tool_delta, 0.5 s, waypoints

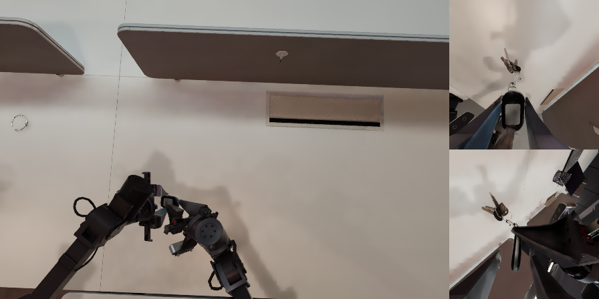R -130 853 -32, -68 51 53, -66 -74 -12, 44. L -161 870 -26, 38 92 12, 0 -13 99, 36. Camera 1039, 0 99 13, 100 0 0

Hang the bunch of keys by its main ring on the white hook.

R496501501501498501456 L500500500500500500464
